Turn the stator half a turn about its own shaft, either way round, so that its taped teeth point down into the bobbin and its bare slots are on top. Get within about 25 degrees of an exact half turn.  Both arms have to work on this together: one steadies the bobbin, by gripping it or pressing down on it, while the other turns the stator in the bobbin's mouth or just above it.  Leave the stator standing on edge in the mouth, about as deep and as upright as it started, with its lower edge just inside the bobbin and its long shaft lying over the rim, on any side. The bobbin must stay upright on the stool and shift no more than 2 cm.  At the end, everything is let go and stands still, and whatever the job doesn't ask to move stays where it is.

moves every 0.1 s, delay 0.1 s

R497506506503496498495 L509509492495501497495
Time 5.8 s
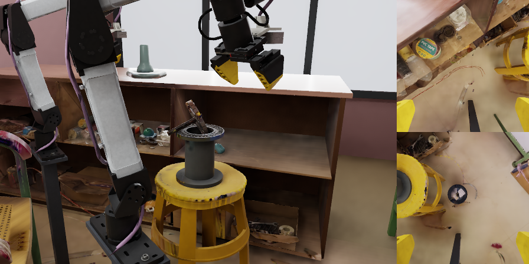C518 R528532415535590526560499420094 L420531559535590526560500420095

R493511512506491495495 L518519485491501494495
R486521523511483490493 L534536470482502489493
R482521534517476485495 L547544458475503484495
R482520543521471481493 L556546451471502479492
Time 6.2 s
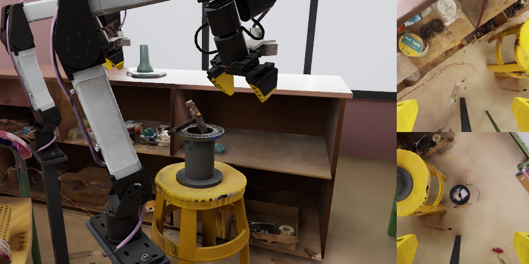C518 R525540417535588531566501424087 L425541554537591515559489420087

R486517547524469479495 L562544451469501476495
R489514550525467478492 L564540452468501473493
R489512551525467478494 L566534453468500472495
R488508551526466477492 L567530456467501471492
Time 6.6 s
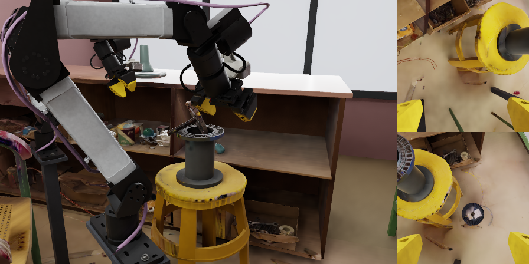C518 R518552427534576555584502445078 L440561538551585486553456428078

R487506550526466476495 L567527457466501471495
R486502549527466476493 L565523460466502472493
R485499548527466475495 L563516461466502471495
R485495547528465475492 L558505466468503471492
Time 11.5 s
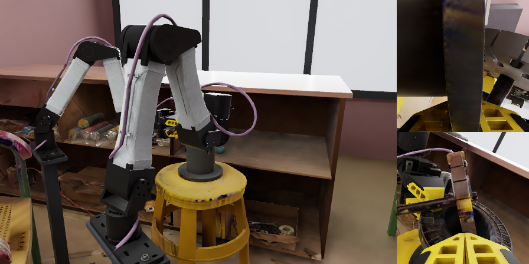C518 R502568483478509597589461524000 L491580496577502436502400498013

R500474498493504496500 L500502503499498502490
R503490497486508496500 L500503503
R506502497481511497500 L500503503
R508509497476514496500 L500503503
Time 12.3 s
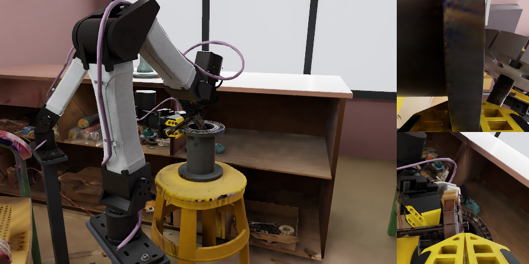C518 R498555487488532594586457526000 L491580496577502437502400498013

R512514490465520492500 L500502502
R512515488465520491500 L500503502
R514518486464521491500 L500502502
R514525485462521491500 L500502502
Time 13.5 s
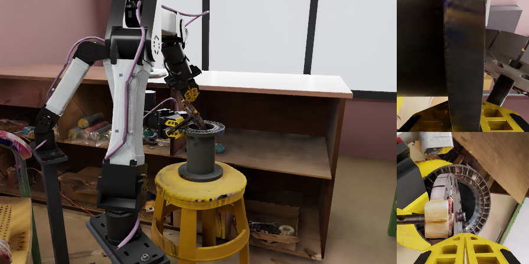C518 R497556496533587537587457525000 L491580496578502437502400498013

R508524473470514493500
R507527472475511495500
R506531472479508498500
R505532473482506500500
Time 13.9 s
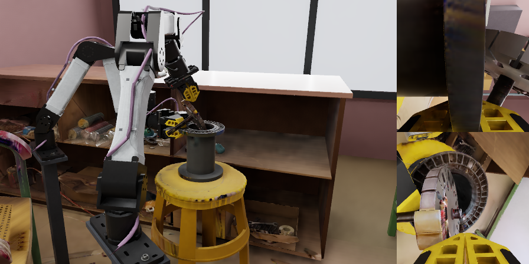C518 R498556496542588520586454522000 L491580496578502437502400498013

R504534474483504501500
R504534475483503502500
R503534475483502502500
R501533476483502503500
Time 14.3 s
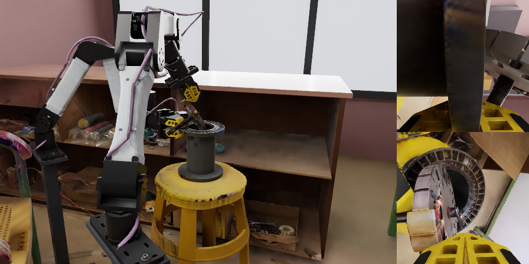C518 R499557496545587519585452520000 L491580496578502437502400499013

R501533476483502504500
R500533476483502504500
R500533476483502504500
R500533476483502504500
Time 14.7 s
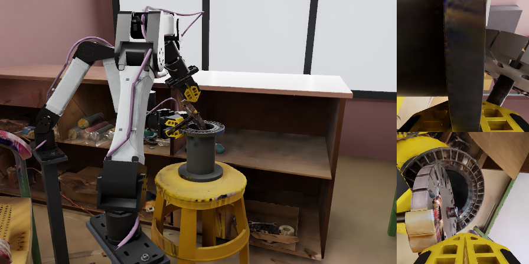C518 R500557496546587519585451519000 L491580496578502437502400499013

R500533476483502504500
R499533476483501505500
R499532476483501505500
R499532477483501505500
R499532477483501505500
R499532477483501505500
R500500500500500500500 L500500500
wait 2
R500502498
R495493496
R490483495500500501500 L500499500
R486475489505496501500
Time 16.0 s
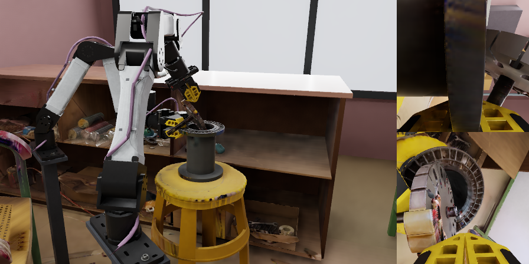C518 R499556496546587519585451519000 L491580496578503437502400499013

R487469483511493502500 L500498500
R493471473516490502514 L499499498
R495469472520487503511 L499499496
R499474476525485503520 L499499493
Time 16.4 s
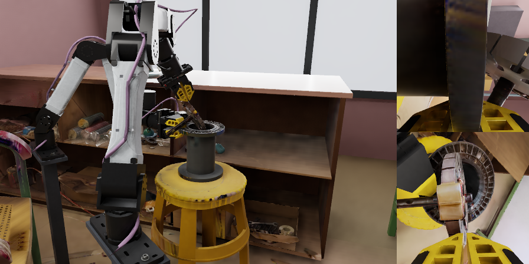C518 R493555489540588525586454524007 L491580496578503437503400499013

R502477482529483502511 L498499490
R506483482532481503518 L498499488
R506483484535478503512 L497499485
R508483485540476504518 L497499483
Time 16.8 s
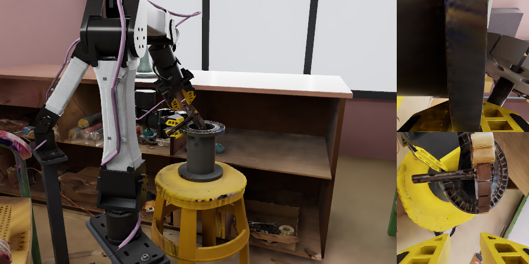C518 R491557475528585545586457528030 L492580495579504439504400499013

R509484487543474505512 L496500480500502498490
R511486492546473505507 L494500478500504498490
R511486497548472505500 L493500476500505498490
R509485505547472504500 L492500476500506498490
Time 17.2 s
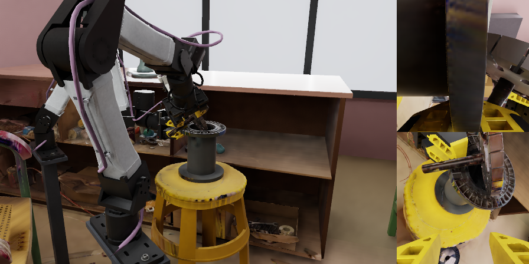C518 R496565464508569572587460528045 L492580493582504443503400499013

R507481509547473502500 L492500475500507498490
R504475513542476498500 L491500476500508498490
R503473513536480496500 L490500477500509499490
R502469511529485493500 L490500479500509499490
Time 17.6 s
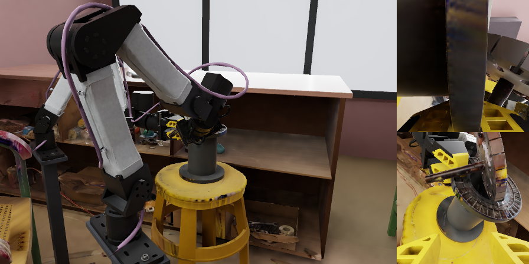C518 R499571464486541590587462530045 L493580491584503445503400499013

R503469508523490493500 L490500479500510499490
R503473504516494493500 L490500480500510499490
R504478501511497494500 L490500480500510499490
R504483499508499495500 L490500480500510499490
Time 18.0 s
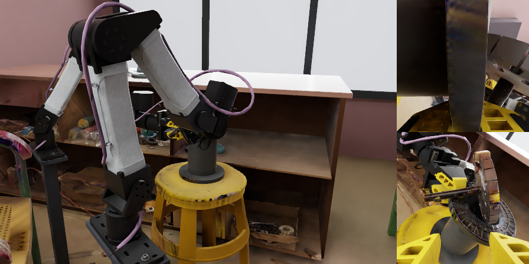C518 R499567467476524594583455532045 L493580491584503446503400499013

R505487499506501496500 L490500480500510499490
R506489498504502496500 L490500481500510499490
R505492499503502497500 L490500482500510499490
R503493499502501498500 L491500484500509499490
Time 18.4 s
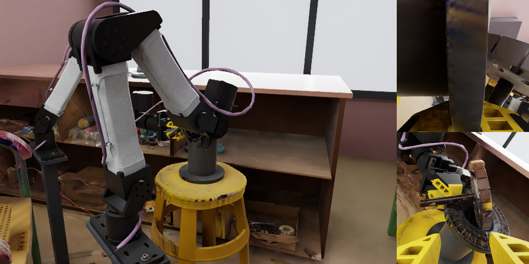C518 R499565467476521595582452531045 L493580490584503446503400498013

R502494500 L491500486500509499490
R501496499 L492501488500508500490
R500497500 L493501491500507500490
L494500493500506500490
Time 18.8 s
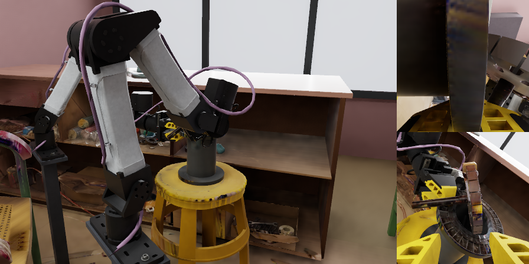C518 R500564467477520595582450530045 L492580488582503443503400498013

L496500496500504500490
L498500498
hold
hold
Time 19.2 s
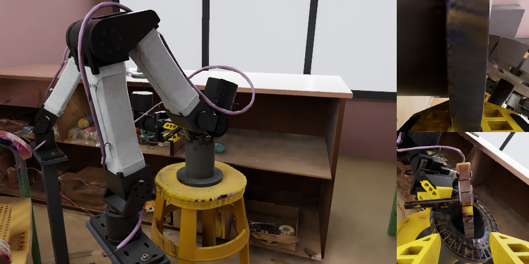C518 R500564467477519595581450530045 L490580486579503439503400498013

hold
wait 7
R501501503 L501501502
R501501505501500499500 L501502502
R501502510502499499500 L501502502500499499514
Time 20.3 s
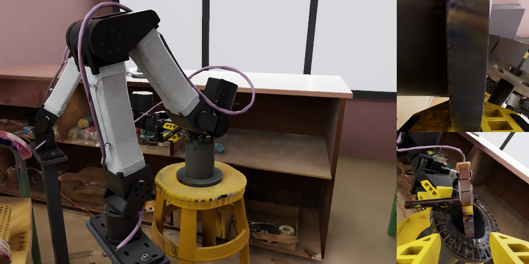C518 R500564467477520595582451530045 L490580486579503438503400498013

R501503514 L501502502500499499506
R500503517503499499500 L498501506500499499509
R501501518504499498500 L498496513501496497500
R502499518505499497500 L496497519501496497507
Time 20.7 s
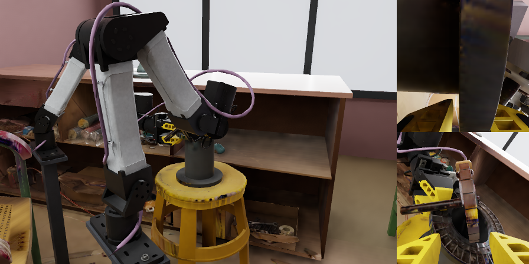C518 R499566470475519595582452531045 L489581485577504436505400499022

R502499519505499497500 L496496527501495497505
R502498519505500497500 L501495534501493497507
R501498520505500497500 L506494538502491496500
R501499520505500497500 L513493539502489496500
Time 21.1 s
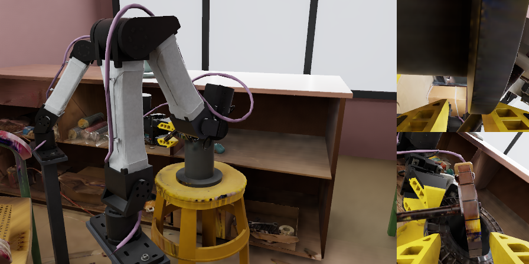C518 R498567475472517595581451532045 L485582485572505431507400500031

R500499521505500497500 L518492539502487495500
R500499519505500498500 L521492535502485495500
R500498518505500498500 L523492534503484494500
R501498514504501498500 L522492533503484494500
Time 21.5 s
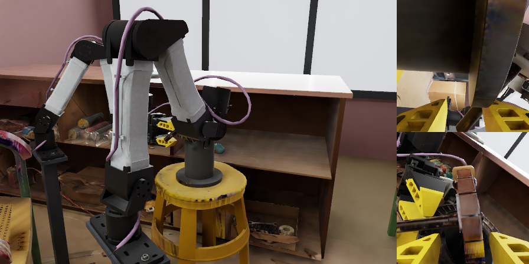C518 R497568480471514595580449532045 L484582487569505428508400501032

R502498511504501498500 L522492533503483494500
R502498508503501498500 L522492533503483494468
R503499506 L522492533503483494468
R503500504 L521498532502482497485
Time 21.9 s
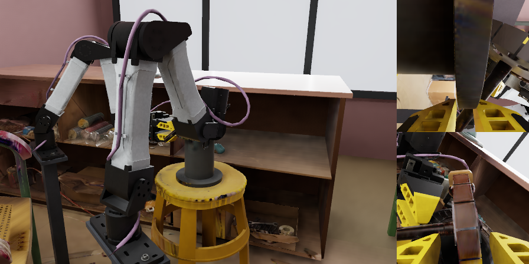C518 R497567483470512595579448532045 L485580487569502427504400500014

R502501504 L520500532502482499488
R502501503 L520500532502482499488
R502502503 L520500531502482499488
R502501503 L519500530502482498490
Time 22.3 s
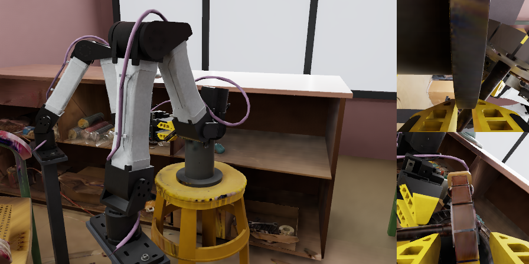C518 R497567483470512595579447531045 L485580487568502427504400500013

R501500502 L519500529501482499490
L518500528501483499490
L517500526501483499490
L516501523501484499490
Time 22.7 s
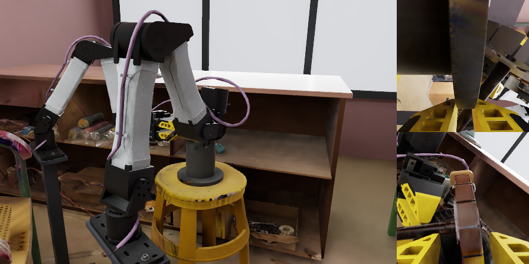C518 R497567484471511595579446530045 L486580489570503428503400500013

L515501520501485499490
L514500519501486499490
L513501518501486499490
L513501518501486500490
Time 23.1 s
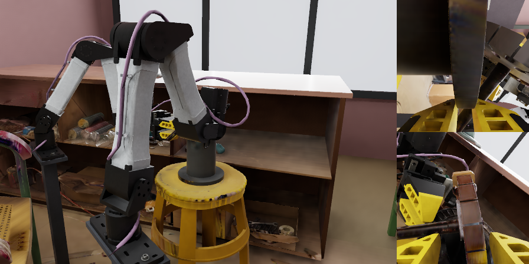C518 R497567484471511595579446530045 L486580490571502430503400500013

L512501517501487500490
L511501515501488500490
L511501515501488500490
L510501514501489500490
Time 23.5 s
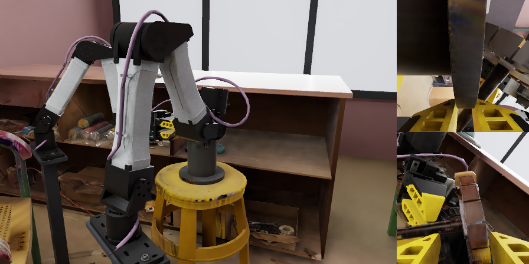C518 R497567484471511595579446530045 L487580491573502431503400499013

L509501512500490500490
L507501509500492500490
L505501507500494500490
L505501506500495500490
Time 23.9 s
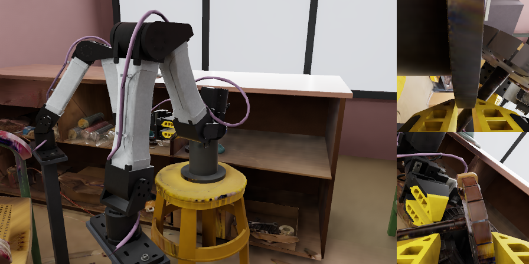C518 R497567484472511595579446530045 L489580493576502435502400499013

L504501506500495501490
L504501506500495501490
L504501506500495500490
L504501505500495500490
L504501506500495501490
L504501506500495500490
L504501505500495501490
L504501505500495501490
L504501506500495501490
R501501502500498500500 L504501506500495500490
R503501504500496499500 L504501506500495500490
R505500506501494497496 L504501505500495501490
R507500507502492496500 L504501505500496501490
R506499508503490494500 L503501504500497501490
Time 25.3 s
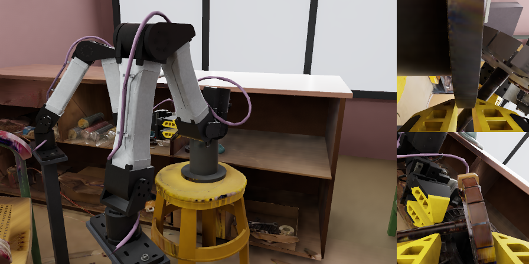C518 R498567485468511594577446533043 L489580493577502436502400499013

R506500507503490494500 L502500502
R504499506503491493500
R502499504503492494500
R501499502503494495500 L499500498
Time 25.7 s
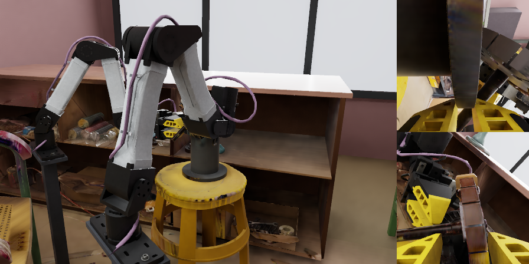C518 R499567488460511591572442539042 L490580494579502439502400499013

R502500501502496496500 L499500498
R503500500502498497460 L499500498
R504499500502499497460
R503501499501500499480
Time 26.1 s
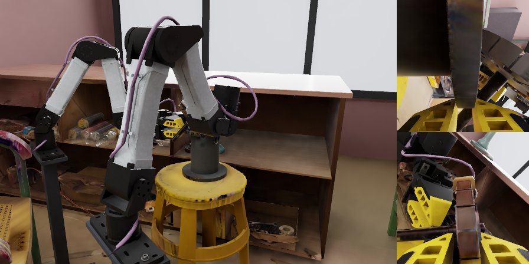C518 R498566489456510589568438540016 L490580495579502439502400499013

R501504497498500502489 L499500498
R501504497498500502489 L499500498
R501504497498500502489 L499500498
R502498497498500502490 L499500498
R502492496498500502490 L499500498
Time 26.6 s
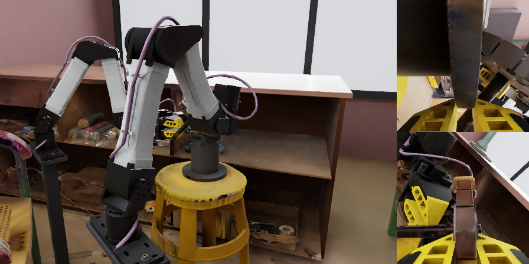C518 R499566489456510589566436539012 L490580495579502439502400499013

R502486495498500502490 L499500498
R503479495 L499500498
R506477496498502504490 L499500498
R509475498497503506490 L499500498
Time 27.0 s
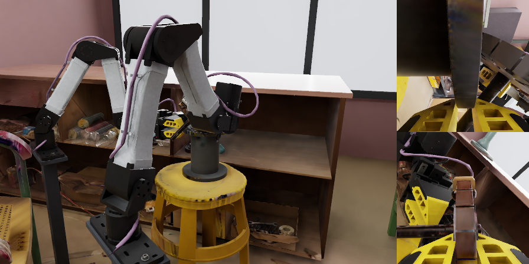C518 R499565489456512589567439541012 L490580494579502439502400499013

R514476502496506510490
R518477505495508513490
R521482508495510514490 L499500498
R523486510496511513490
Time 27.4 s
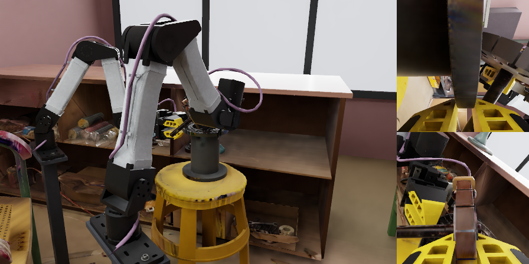C518 R501564490457513589575450544012 L490580495579502439502400499013

R519493510498509509490
R516499510500508504490 L498500498
R514504508501507501490 L498500498
R513508507501507499490 L498500498
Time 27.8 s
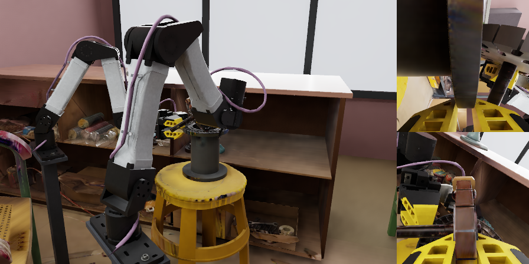C518 R503564491458512590581459543012 L490580495579502439502400499013

R512508505501506499490 L498500498
R512509504500507499490 L498500498
R511508503499507500490 L498500498500501500518
R511507502498507500490 L498501498500501500518
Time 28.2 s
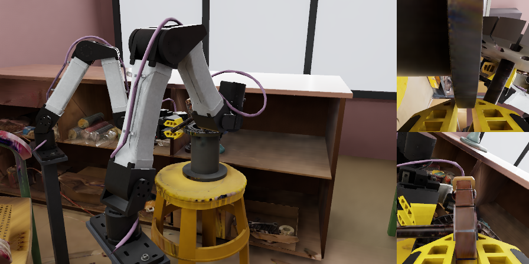C518 R503565492458510590580458542012 L490580495580503439503400499014

R511507502498507500490 L498500497500502499515
R511507502498507500490 L496493490500505496500
R511507502498507500490 L495493489500506496500
R511507502498507500490 L496493489500506496500
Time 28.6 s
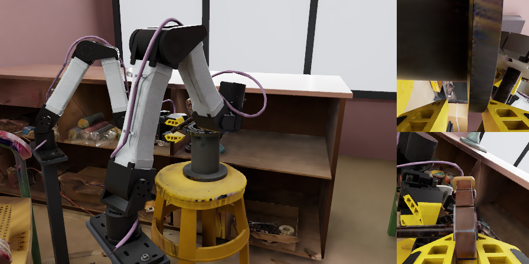C518 R503565492458510590580458542012 L491582497582506443506400499030

R511507502498507500490 L496493496500506496500
R510507502498507500490 L497493502500506497500
R510507502498506500490 L500493509500506497500
R509506501498505500490 L503493514500506496500
R506506500498504501490 L506493510500507496500
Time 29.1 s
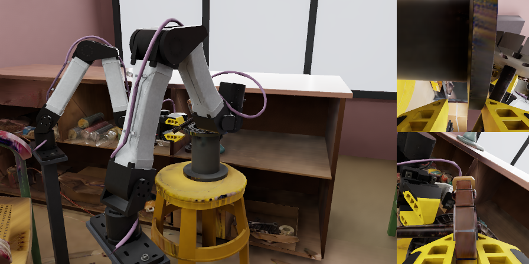C518 R504565493461510591581457540012 L491582500582506443506400499030

R504506499497503501490 L507493505500507496500
R503506499498502501490 L505493498500507496500
R502505499 L503493495500507497500
R501504498 L501494493500506497470
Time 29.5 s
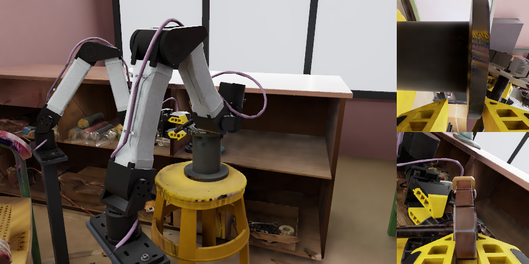C518 R505565493463510592582456537012 L493582505582505442506400500030

R501504498 L501493493500506496470
R501504498 L499500492500505500487
R500504498 L499502492499505501488
R500504499 L499502492499505501488
R500504499 L499502493499504501490
R500504499 L499502493499504501490
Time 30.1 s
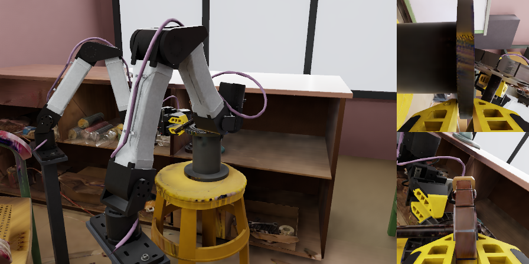C518 R505565493464510593582456537012 L494580505581503441502400499013

R500504499 L499502494499503501490
R499504499 L499502495499503501490
R499504499 L498502496
R499504499 L498502497
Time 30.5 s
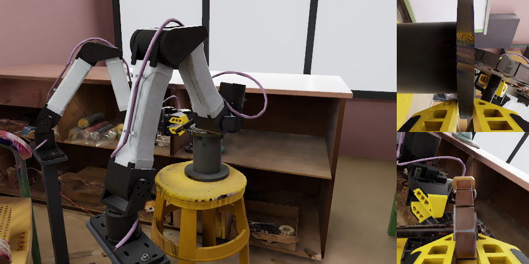C518 R506565493464510593582456537012 L494580505580502440502400499013

R498504499 L498501497
R499504499 L498501497
R498504499 L498501497
R498503499 L498501497
R499504499 L498501497
R499503499 L498501497
R499504499 L498501497
R498504499 L498501497
R500496498499501501490 L499501499
R502488498501502500490 L500500501
R503482497499503499490
R503476496498503499490
R501473496494505497490 L499500500
R500469497493505494490
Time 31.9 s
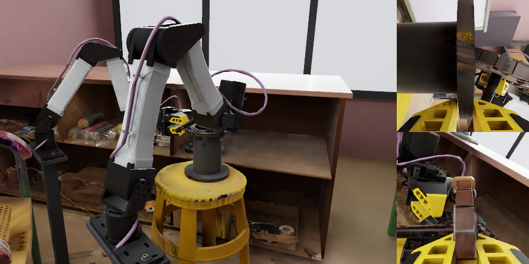C518 R506565492467514593584459536012 L494580504579502438502400499013

R498469498489507490490 L498500501
R496471499487508487490 L497501499
R494470498484509484490 L496501498500497500490
R492470497482509483490 L495500496500496500490
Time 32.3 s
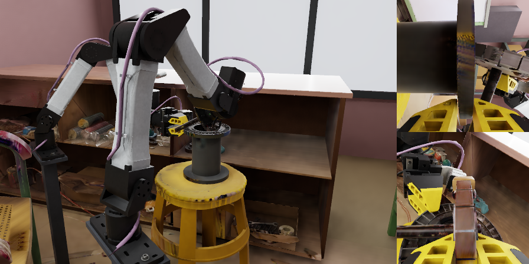C518 R506564491475532591586464536012 L493580502577502436502400499013

R492470495480510483490 L493500493500496500490
R492471493479511482490 L492500492501496500490
R493472492479512482490 L492499491501496500490
R494473490478513482490 L492499490501496501490
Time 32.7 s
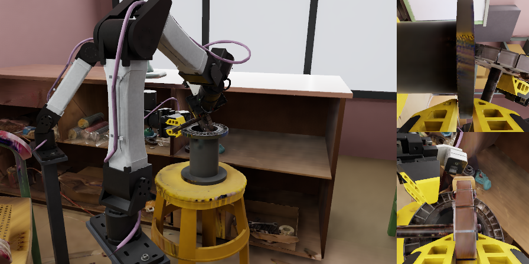C518 R503563490489558581586465537012 L491580499577501436501400499013

R495475491478513482490 L492499489501496501490
R496477491477514482490 L492499489501497501490
R499478495478514483490 L494499492500497501490
R501480499478515483490 L496499495500496500490
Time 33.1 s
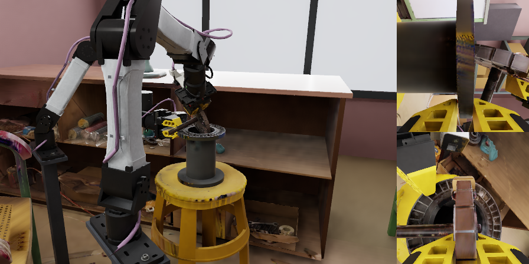C518 R500563487505579561585464539012 L488580495577502437501400499013

R502482501478515482490 L498499497501497500490
R501483503477515482490 L498499498501497501490
R501483503478514483490 L499499499
R501484503479513484490
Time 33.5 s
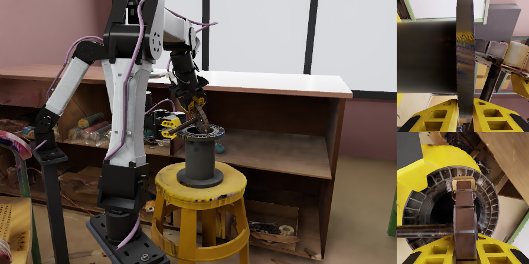C518 R499563489523591534585464538012 L488580494578502437501400499013

R501488502483512485490
R501492502485510486490
R501496501491507489490
R502500502496504491490
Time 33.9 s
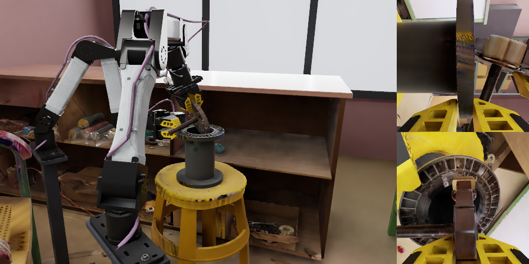C518 R499563490536593510585463537012 L488580494578502437502400499013

R502501501500502494490
R503503502500501495490
R503502502501501496490
R503502502
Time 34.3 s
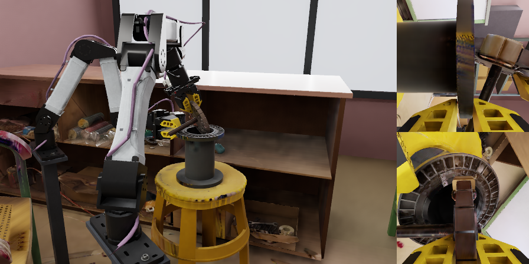C518 R499564490540591507584461536012 L488580494578503438502400498013

R504502502
R504502502
R504502502
R504502502
R504502502
R504502502
R504502502
R504502502
R504502502
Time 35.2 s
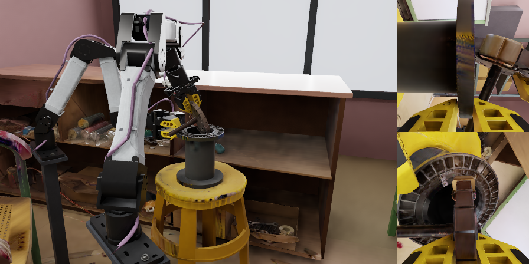C518 R498564490541591507584460536012 L488580494579503438503400498013

R504502502
R504502502
R504502502500501498529
R504502502500501498529
R502501504501500499522
R491492515508497501500
R488492517509496503500
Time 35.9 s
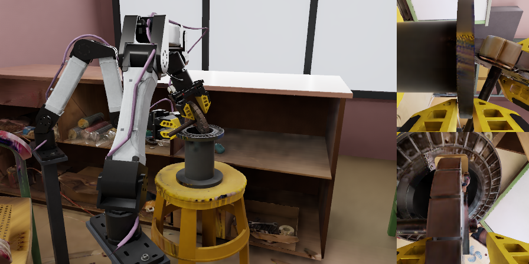C518 R503566486544590499584459536039 L487580494579503439503400498013

R489492516508497503500
R486483512511496504500
R482474509513495505500
R484473503520492507500
R489473493525490509500
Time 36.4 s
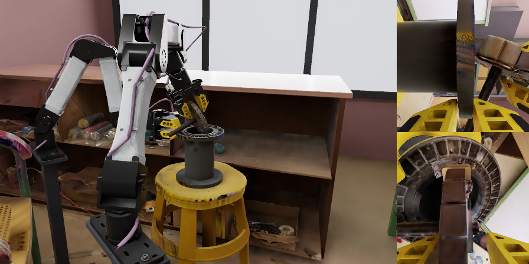C518 R500565488542591505584459536039 L487580494579503439503400498013

R496478487531486512500
R502480494538483513500
R507486506545480515500
R505489514549477515500
